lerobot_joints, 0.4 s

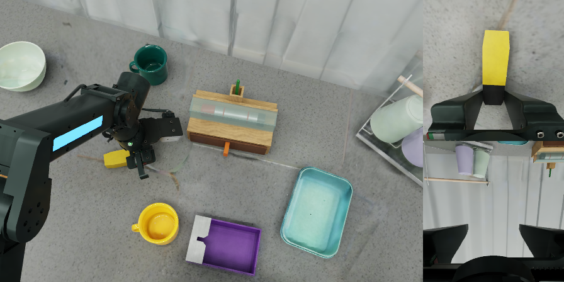R joints 0 1 0 -2 0 0, 245 -254 283, 99 1 -10, -1 100 0, 86. L joints -3 143 98 -39 6 58, 460 216 14, 5 -10 -99, 88 48 -1, 32. Camera 210 0 780, 38 9 -92, 24 -97 0
{"right_j1.pos": 0.2, "right_j2.pos": 0.8, "right_j3.pos": 0.4, "right_j4.pos": -1.8, "right_j5.pos": 0.3, "right_j6.pos": -0.4, "right_grip.pos": 100, "left_j1.pos": -3.4, "left_j2.pos": 142.9, "left_j3.pos": 97.8, "left_j4.pos": -38.6, "left_j5.pos": 6.1, "left_j6.pos": 58.4, "left_grip.pos": 37}

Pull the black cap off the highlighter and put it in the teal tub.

{"right_j1.pos": 0.2, "right_j2.pos": 0.8, "right_j3.pos": 0.4, "right_j4.pos": -1.8, "right_j5.pos": 0.3, "right_j6.pos": -0.4, "right_grip.pos": 100, "left_j1.pos": -4.4, "left_j2.pos": 141.0, "left_j3.pos": 104.3, "left_j4.pos": -50.2, "left_j5.pos": 8.2, "left_j6.pos": 51.8, "left_grip.pos": 0}
